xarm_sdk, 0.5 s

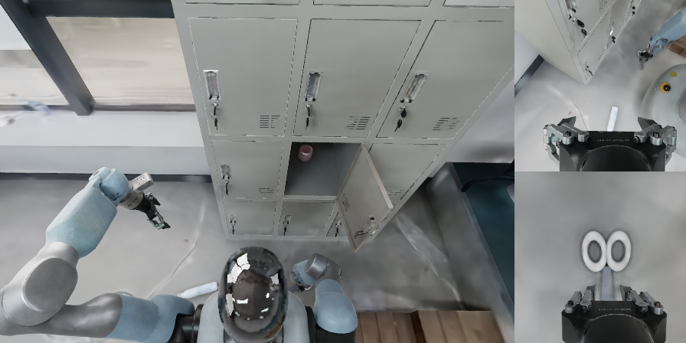R 312 -230 13, 0 -1 -100, -89 -45 1, 42. L 370 335 790, 14 -26 -96, -85 -52 1, 103. Camera -101 -7 1778, 56 1 -83, 2 -100 0
right.set_servo_cartesian([311.8, -229.6, 12.8, 179.6, -0.3, -63.4])
right.set_gripper_position(342)
left.set_servo_cartesian([370.1, 334.9, 789.5, 179.4, -17.2, -58.5])
left.set_gripper_position(848)

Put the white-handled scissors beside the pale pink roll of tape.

right.set_servo_cartesian([313.3, -232.1, 13.8, 179.6, -0.4, -63.4])
right.set_gripper_position(0)
left.set_servo_cartesian([370.1, 334.9, 789.6, 179.3, -17.2, -58.5])
